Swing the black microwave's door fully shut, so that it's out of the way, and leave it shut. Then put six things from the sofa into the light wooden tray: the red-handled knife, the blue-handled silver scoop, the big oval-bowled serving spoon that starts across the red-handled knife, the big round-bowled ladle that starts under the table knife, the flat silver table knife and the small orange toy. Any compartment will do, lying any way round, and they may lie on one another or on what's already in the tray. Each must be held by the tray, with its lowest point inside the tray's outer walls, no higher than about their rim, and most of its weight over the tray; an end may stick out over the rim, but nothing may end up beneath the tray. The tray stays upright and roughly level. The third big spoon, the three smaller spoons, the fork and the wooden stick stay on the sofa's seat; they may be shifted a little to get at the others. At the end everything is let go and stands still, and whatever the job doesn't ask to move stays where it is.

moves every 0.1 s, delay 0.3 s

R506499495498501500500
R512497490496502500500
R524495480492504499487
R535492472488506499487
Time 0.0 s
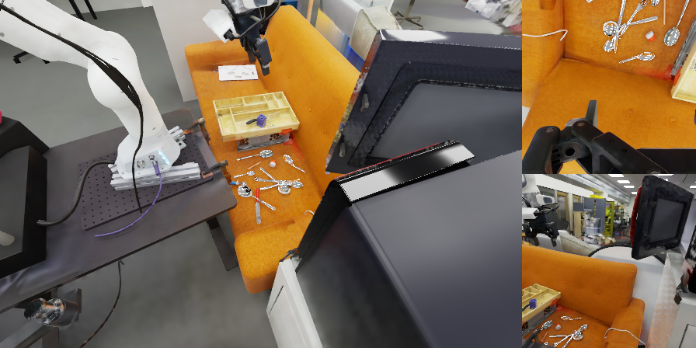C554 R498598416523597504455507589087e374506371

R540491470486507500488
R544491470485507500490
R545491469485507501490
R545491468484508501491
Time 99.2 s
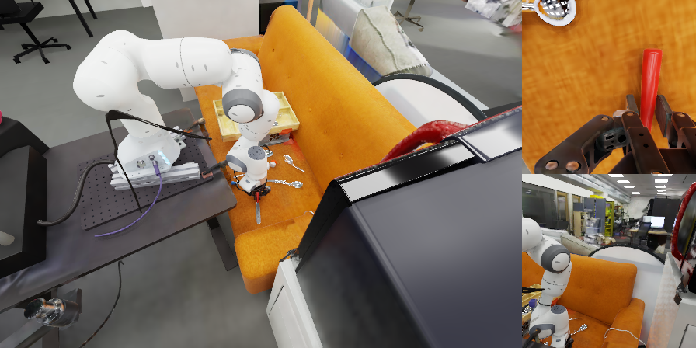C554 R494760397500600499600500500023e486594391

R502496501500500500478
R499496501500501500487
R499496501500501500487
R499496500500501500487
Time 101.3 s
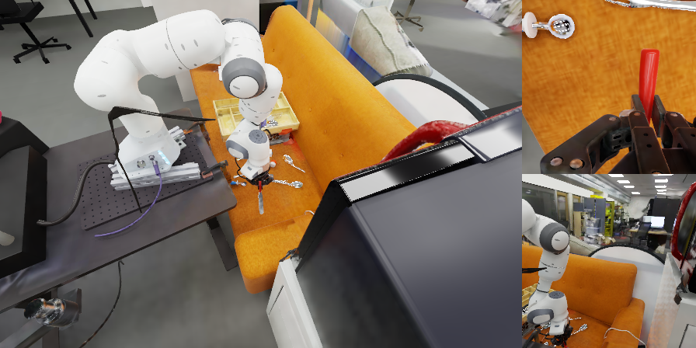C554 R498742401502600500600498500013e487575394

R495495500
R497495500
R498495500
R499495501
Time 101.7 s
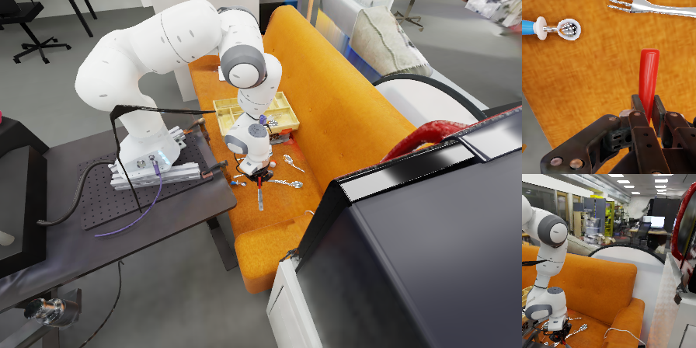C554 R497736402502600499600498501013e486569395

R500495502
R500496502
R499497501
hold
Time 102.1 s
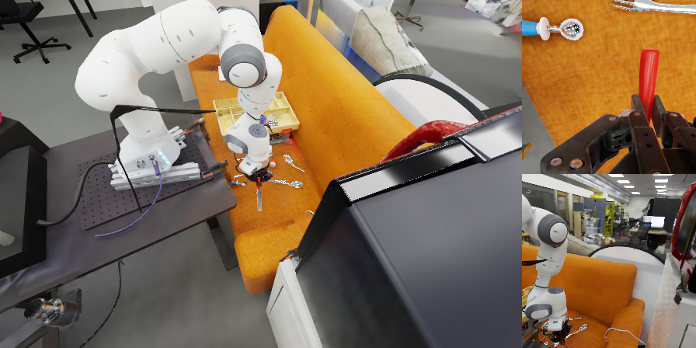C554 R496735402500600499600500499013e486569395

hold
hold
hold
hold
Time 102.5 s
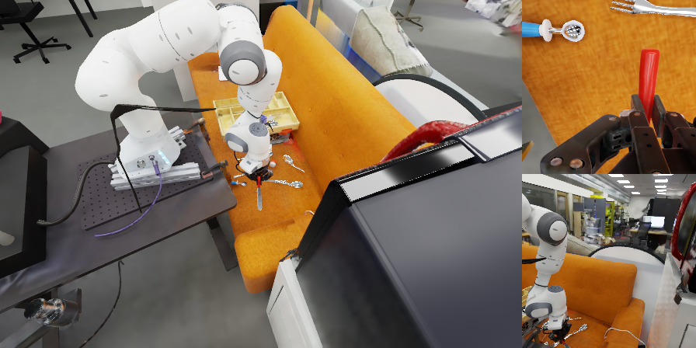C554 R496734402500600499600500499013e486567396

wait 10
R500498504500497500490
R499495509500494500490
R497487522500487500490
R494479534500481500490
R491471544500476500490
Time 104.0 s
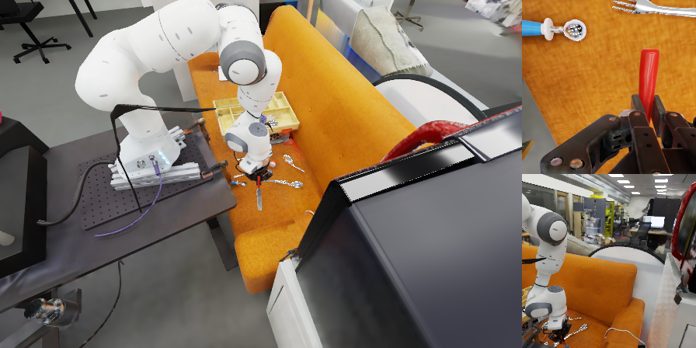C554 R496734402500600499600500500013e486567396

R488465549500474500490
R486462549500472501490
R485462546499472501490
R486462543499471501490
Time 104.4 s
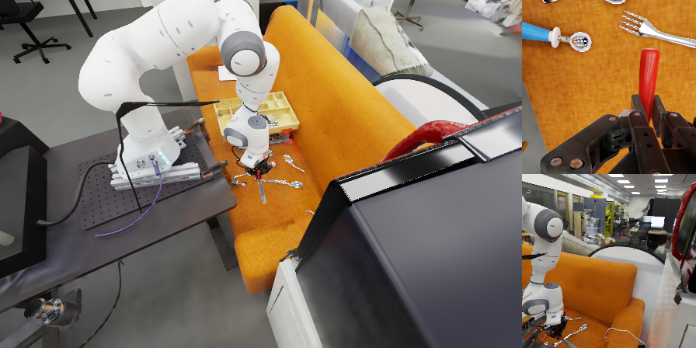C554 R496731411501600500598499519013e484564403

R487463540499471501490
R488463539499471501490
R488464539499471501490
R489467539499472501490
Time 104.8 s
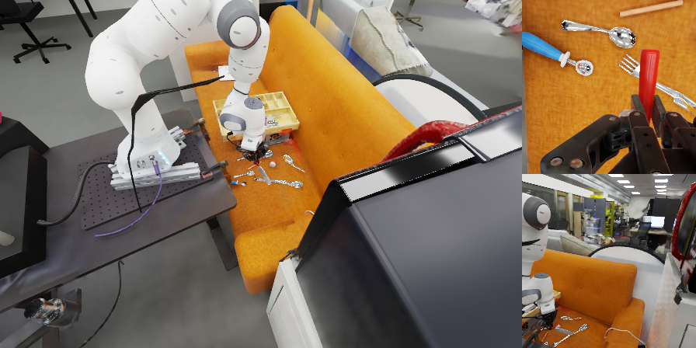C554 R493723426501600500591499542013e478556416

R489471539499472500490
R491478527499479500490
R491485527498479500490
R491491530498478501490
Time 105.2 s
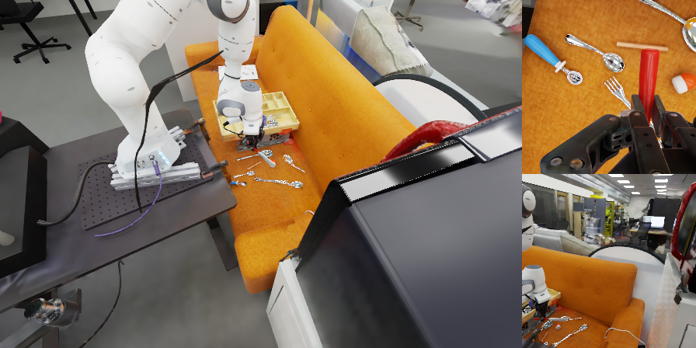C554 R489713442501600501573499568013e468546428

R494494525498481501490
R496496532499480500490
R497497538499478500490
R499498532499481500490
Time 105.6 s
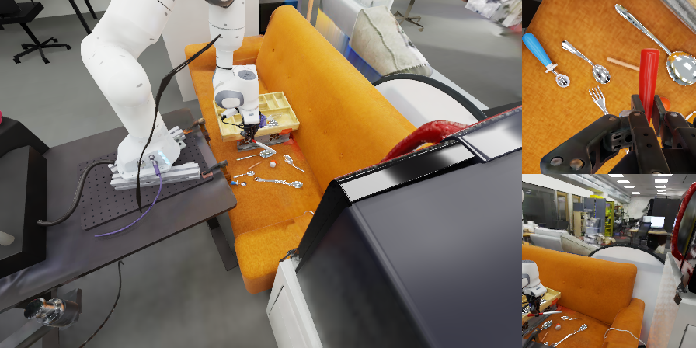C554 R486709452500600500557499582013e460541435

R499499536499480500490
R498499539499478499490
R500500533499481499490
R499501536499480499490
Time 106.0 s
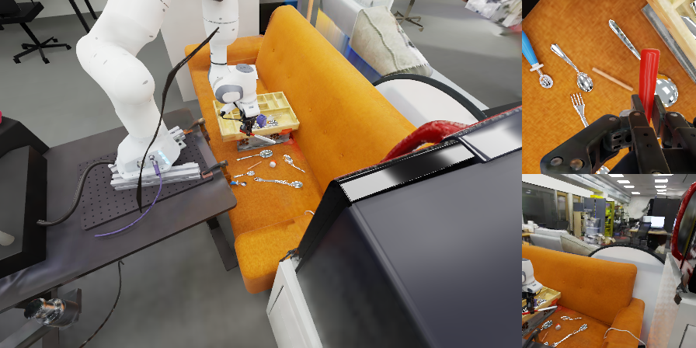C554 R483708462500600501541499591013e455541440

R498502539499478500490
R500504532498481500490
R501505535498480499490
R500506538498478499490
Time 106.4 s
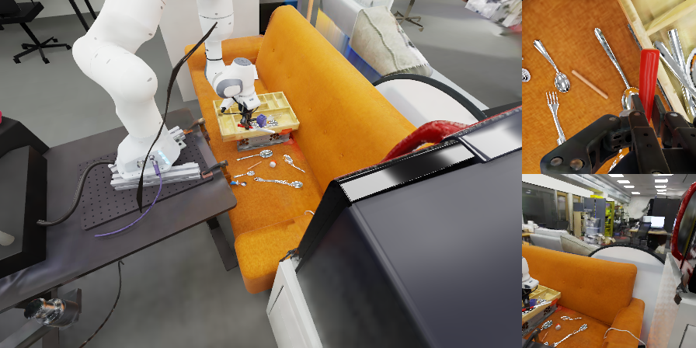C554 R481707473500600501523499597013e450541444

R501508532498481498490
R501510536498479498490
R500511538498477498490
R502512532498481498490
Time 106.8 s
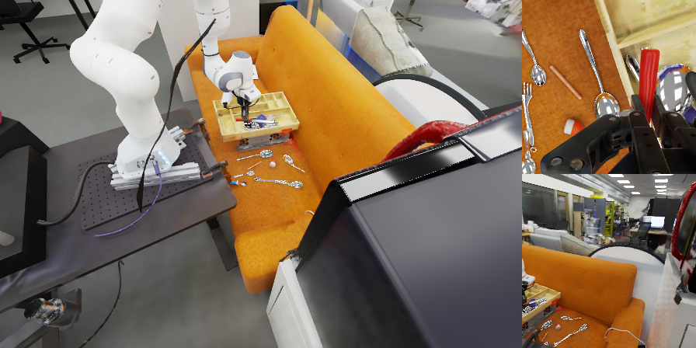C554 R478706484499600502504498600013e446541447

R502516535498482498490
R502520538498482498490
R504520530498486498490
R505528529498490498490
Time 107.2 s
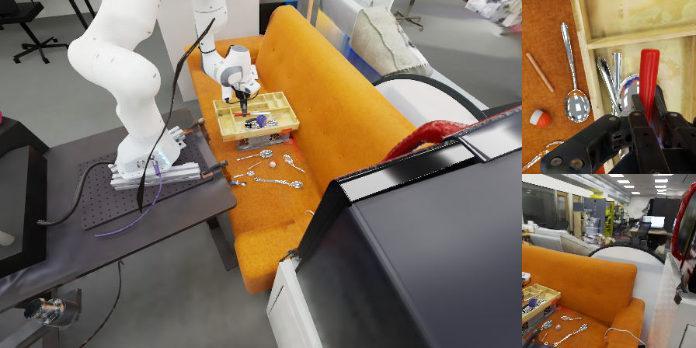C554 R476705495499600502485498599013e443542450

R505535528498493498490
R507532520498495498490
R507537515498496498490
R508538509498497498490
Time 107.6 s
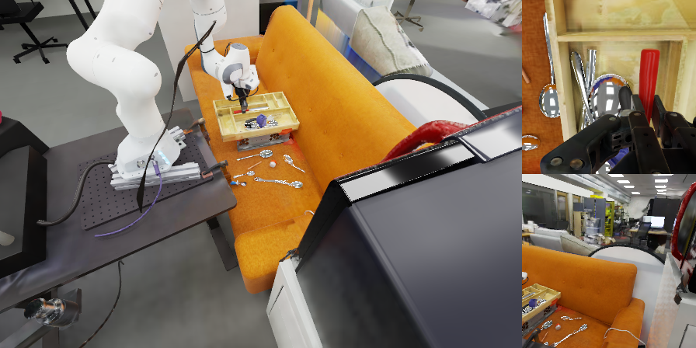C554 R474708504498600502474497596013e441547454

R508536506498497498490
R507534504498497497490
R507531504498497497490
R507527504499497497490
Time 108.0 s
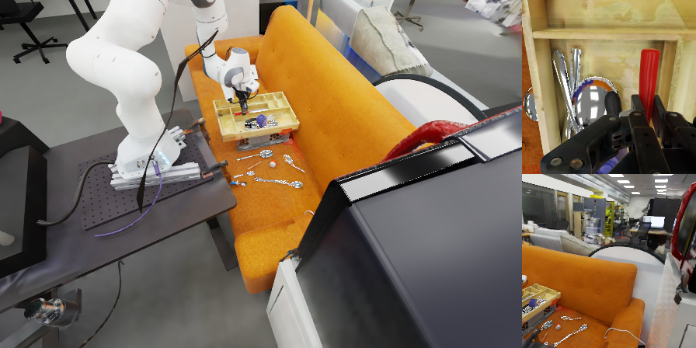C554 R474715508498600502472498596013e441554457

R508524504499498497490
R508522503499498497490
R508519503500498497490
R508519503500498497490
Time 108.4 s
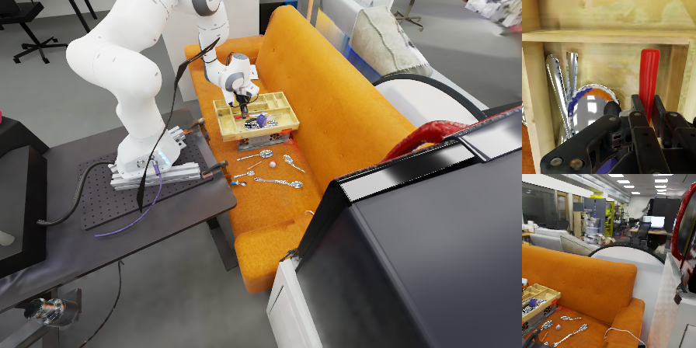C554 R473721508498600501471499596013e442559458

R508519503500498497490
R508520503500498497490
R508518503500498497490
R508516503500498497490
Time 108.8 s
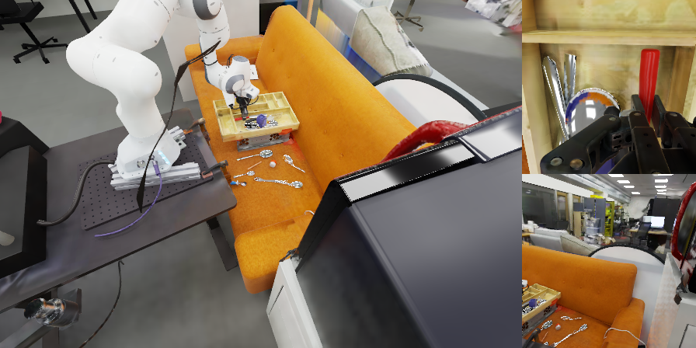C554 R473724508498600500471499596013e442562459

R508513503500498497514
R508512503500498497508
R507510502500499497508
R505508501
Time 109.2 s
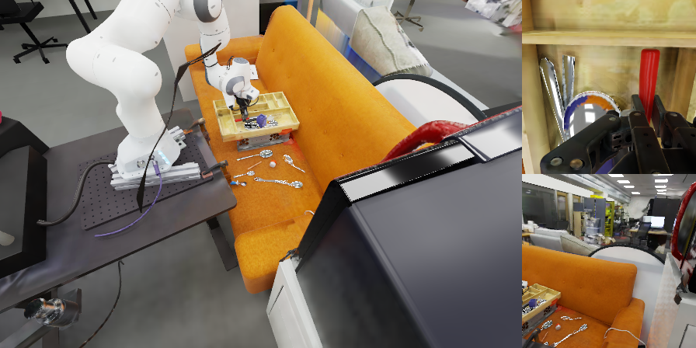C554 R473726508498600500471499596013e442564459

R503505501
hold
hold
R499497500
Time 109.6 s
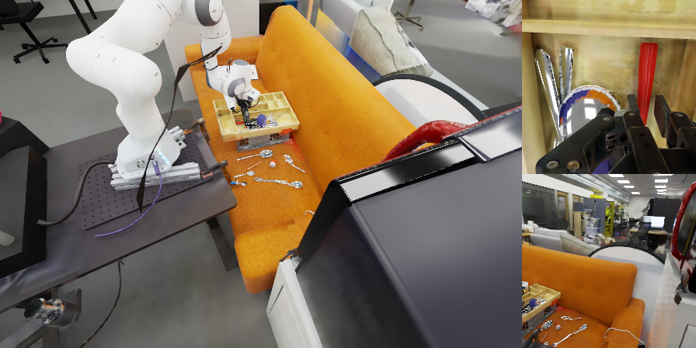C554 R475729508500600500469500595020e443567459

R499497499
R499497499
R499497498
R499497498
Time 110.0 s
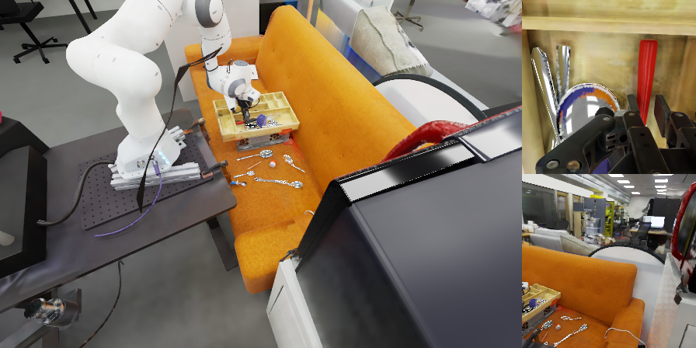C554 R476729509500600500470500595020e443568460

R499497498
R499497498
R499497498
R499497498
R499497498
R499497498
R499497498
R499497498
R499498498
R499498498
R499499499
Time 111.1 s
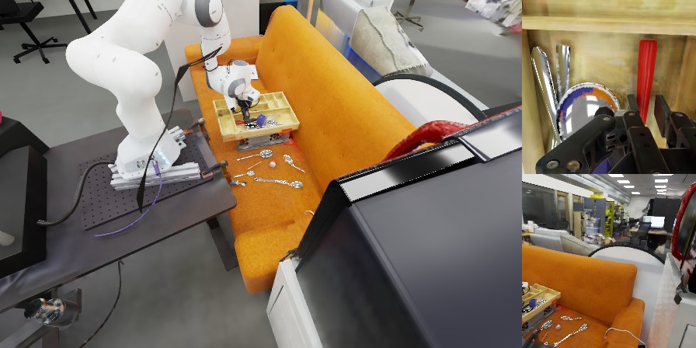C554 R476729509501600500470500595020e442567460

hold
hold
hold
hold
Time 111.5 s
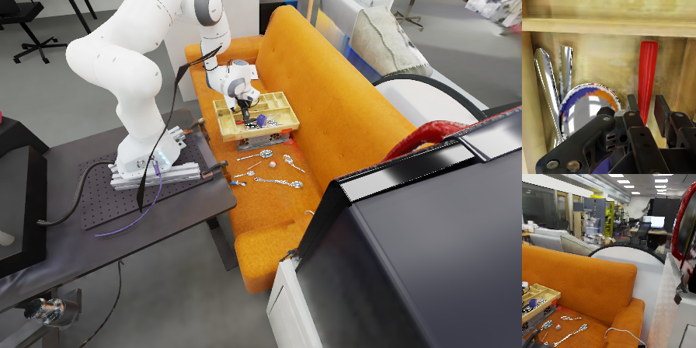C554 R476728508501600500470500595020e442567460

R500495500
R500490500
R499476499
R499464497
R498456484499501503500
R497453470498503504500
R495463456497504506500
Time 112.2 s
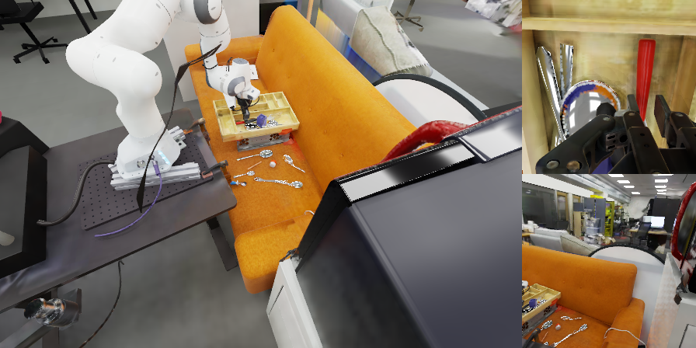C554 R476726508501600501470500595020e442564459

R495473449497505508500
R493483447497505509500
R493490463499503507500
R493495466500502507506
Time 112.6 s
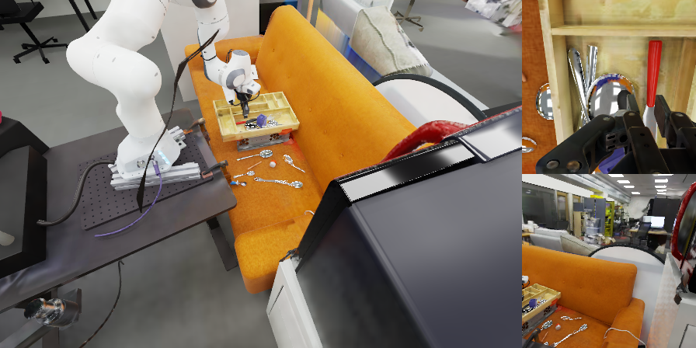C554 R476714501499600499473501596020e443552455

R493497466500503507506
R493497462500503507505
R495497470501503506500
R496498470501503506500
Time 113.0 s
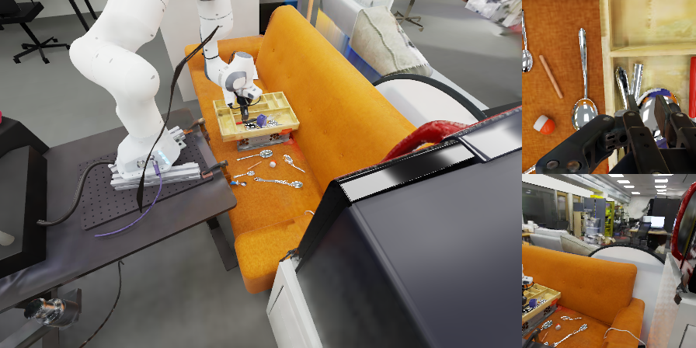C554 R475711487493600495478503597024e448546449

R496499468502504506500
R496500464501504507500
R497500474502504505500
R498505474502504505505
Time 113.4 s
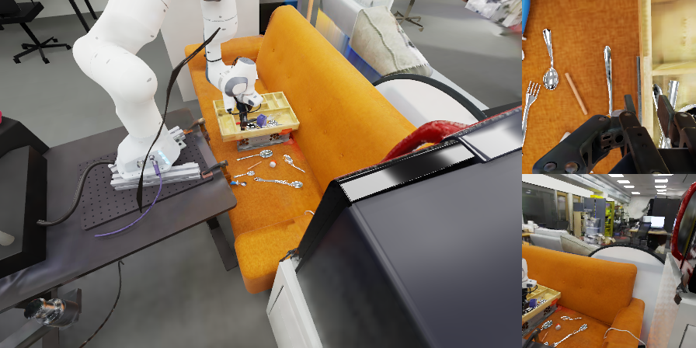C554 R473712474487599493481505598026e452544444

R498510474502504505505
R498515470502505506505
R499515478502504504500
R499521478502504505500
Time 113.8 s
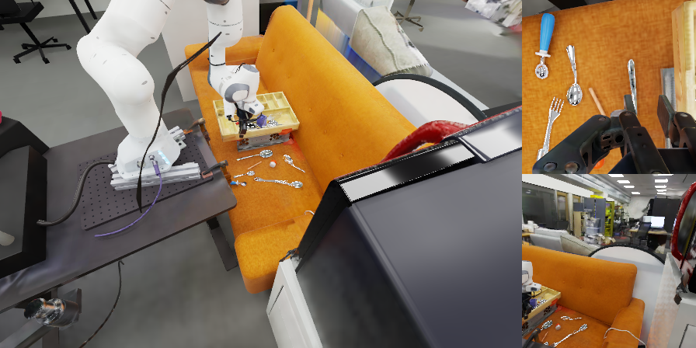C554 R472713462481598491485506599029e458543439

R498527477502504505500
R497533473502505506500
R498530479502504505500
R499532478502504505505
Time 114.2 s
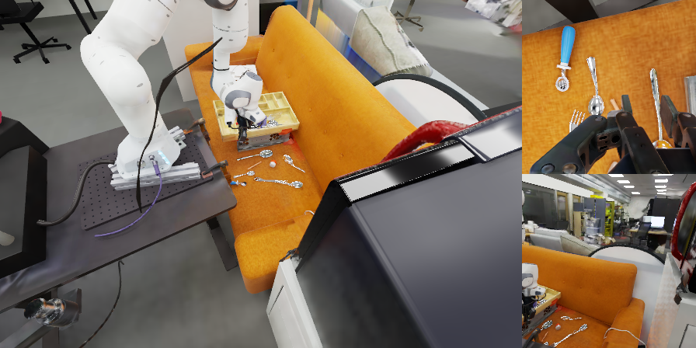C554 R471715452476597490489507599031e463544434

R501533478502505504505
R502535475502505505500
R504532483502504503500
R504536481502504503500
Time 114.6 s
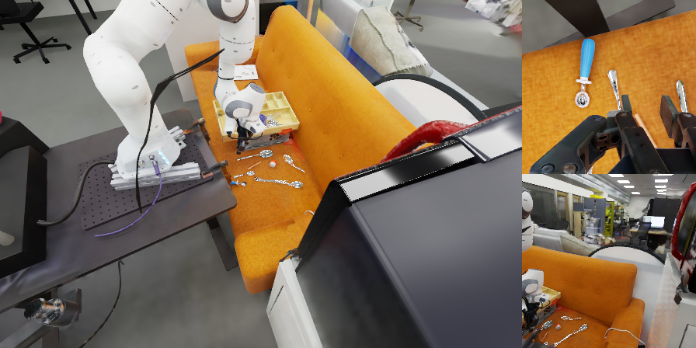C554 R469721441470595489492509599034e468549430

R503539479502504503500
R502542474501504504500
R504537481502503503500
R502539485502502501500
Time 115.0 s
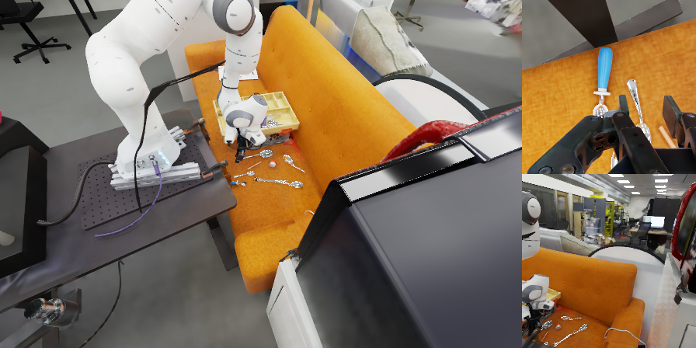C554 R468725433466593490496509599036e473554426

R500539490
R498538492
R498536493502500500500
R499533495
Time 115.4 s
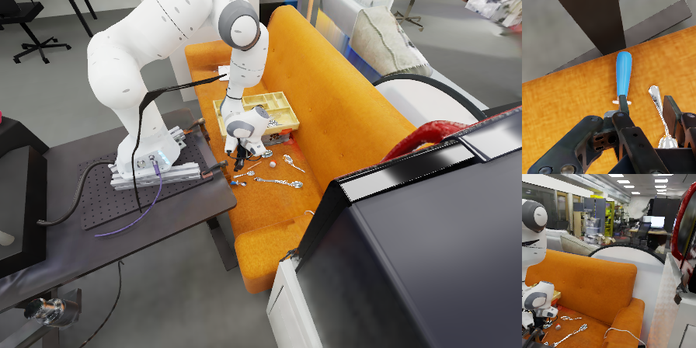C554 R466732424462592490500511599036e477561422

R503529497
R504527499503500499500
R504525499503500499500
R503524499503499499500
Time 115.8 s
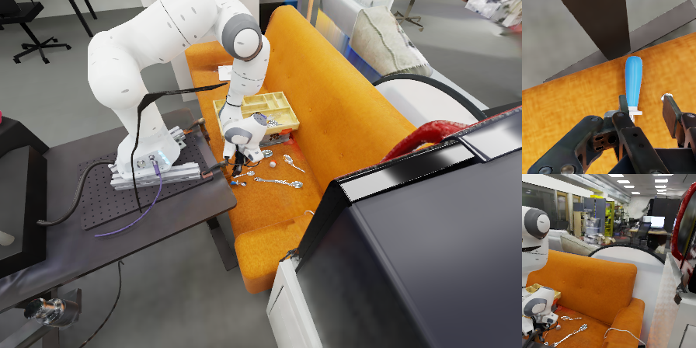C554 R463739421460591490500511599036e479568421

R502524499503499499500
R502524499503499498500
R503523500503499498500
R503520501503499499500
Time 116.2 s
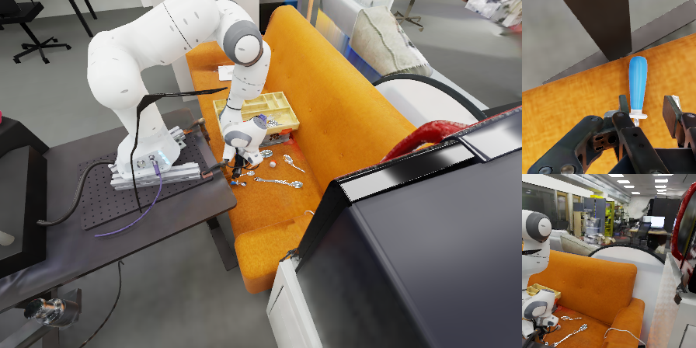C554 R462742419460591490500511599036e480570420

R504518502503500499500
R506516503503500499500
R506515503503500499500
R505515503503499499500
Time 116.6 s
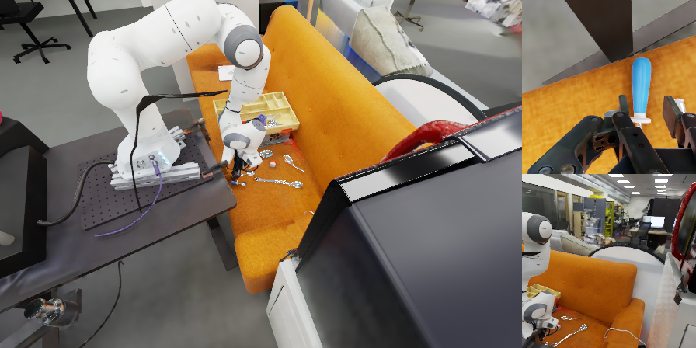C554 R461744418460591490500511599036e480573420

R503514503
R501511503
R500507504
R500502504
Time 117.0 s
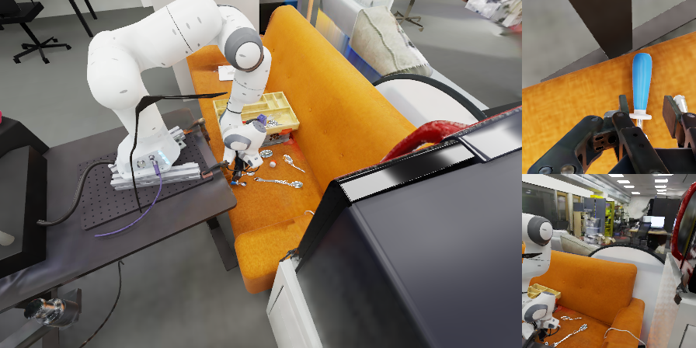C554 R463745418461592490500510599036e481574419

R500498503
R500496502
R500496500
R500496499
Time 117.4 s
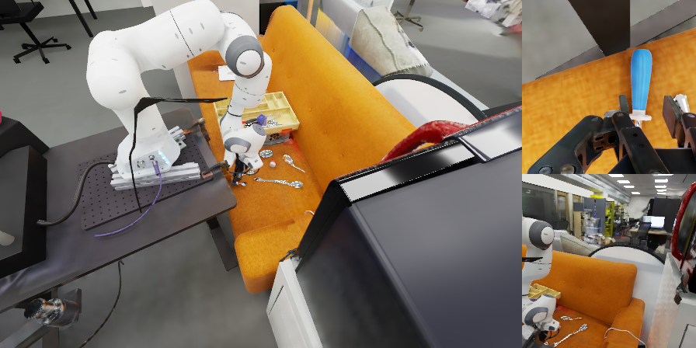C554 R463749419461592492499508600036e481578418

R500496499
R500496499
R500496499
R500496499
R500496499
R500496499
R500496499
R499496499
R498496499
R498497499
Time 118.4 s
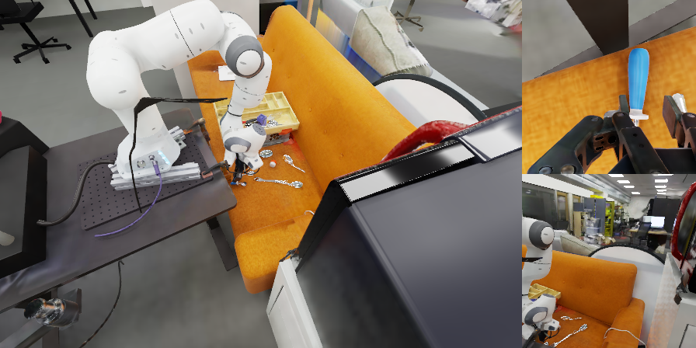C554 R463749419461592492499508600036e481578418

R498498499
hold
hold
hold
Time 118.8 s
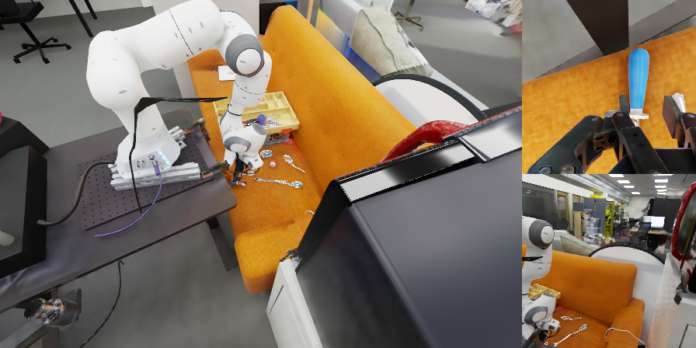C554 R463748419461592492500508600036e481577418

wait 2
R498510500
R496517500
R495521500
R493526499
R493529500
R495530501
R497529501
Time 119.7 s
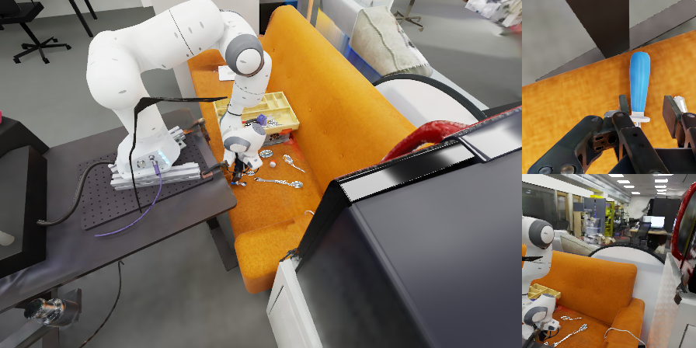C554 R462748419461592492500509600036e481577418

R498528502
R498527502
R498525502500500498493
R499523502500500498493
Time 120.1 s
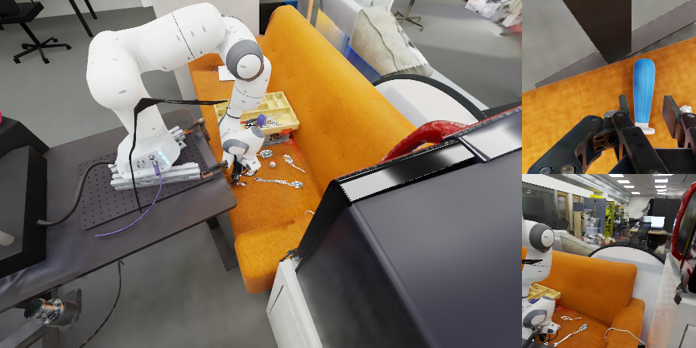C554 R460751418460591492500509600036e481581418

R499522502500500498489
R500520503
R500519503
R500519503
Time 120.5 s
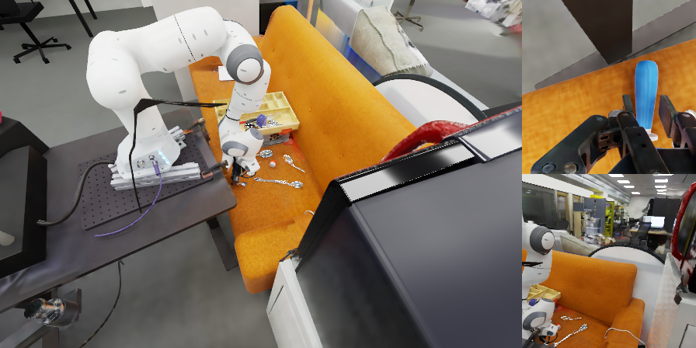C554 R459754418460591492500509600029e481583418

R500518503
R500518503
R500517503
R501517503
R500516503
R499512502
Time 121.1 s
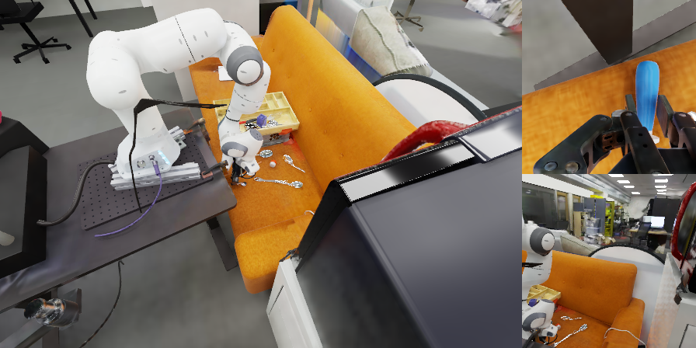C554 R458755418460591492500509600025e481584418

R499507501
hold
R500500500
hold
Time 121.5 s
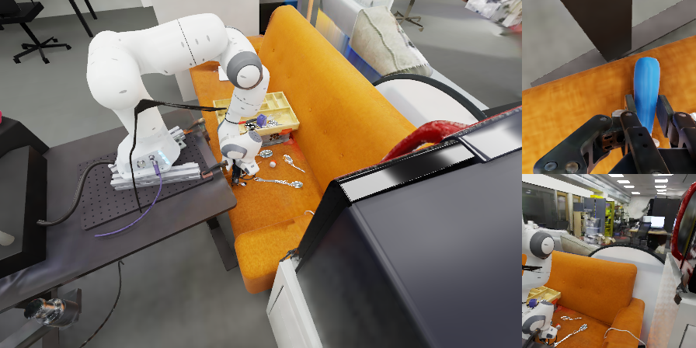C554 R458758418461592492499509600025e480588419

R500499500
R500498500
R500497500
R500496500
R500495500
R500494500
R500493499
R500492499
R500491499
R500490499
R500489499
R500488499
R500487499
R500487499
R500487499500500500475
R500487499500500500475
R500487499500500500476
R499487499500500500479
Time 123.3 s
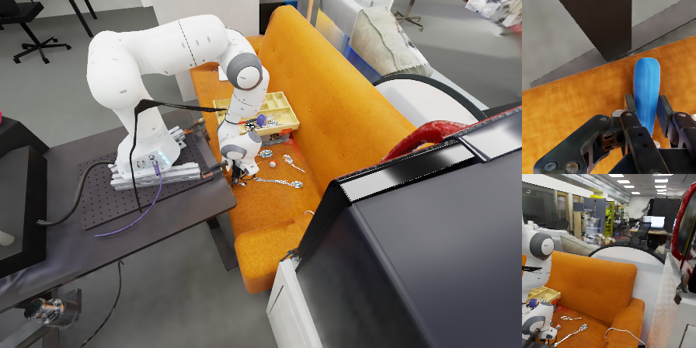C554 R458759418461592492499509600024e480589419

R499487499500500501479
R499489499500500501479
R499492500
R499496500
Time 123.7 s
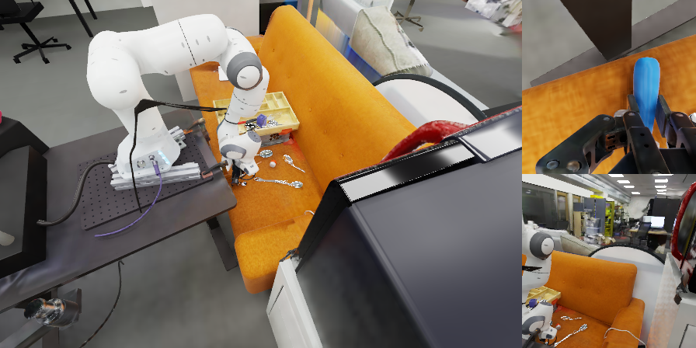C554 R458759418462592492500509600021e480588419

hold
R499502500
R500499500
R502496501
